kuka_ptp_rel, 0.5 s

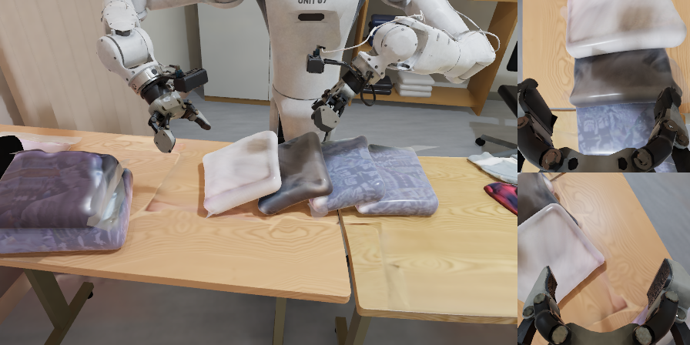R joints -19 -15 17 -98 -15 -36 35, 459 -258 225, 36 64 -68, 87 -50 -1, 116. L joints 50 -49 -46 -122 35 -34 -63, 328 20 229, 11 -66 -74, -99 -1 -14, 120. Camera 1142 -62 622, -82 -5 -57, -8 100 1

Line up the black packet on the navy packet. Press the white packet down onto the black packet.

R: PTP_REL {A1 -0.21, A2 0.67, A3 0.26, A4 1.36, A5 -1.37, A6 -3.41, A7 -2.34}
R: GRIP(120.2)
L: PTP_REL {A1 -0.12, A2 0.40, A3 -0.30, A4 0.05, A5 -0.46, A6 -0.30, A7 0.07}
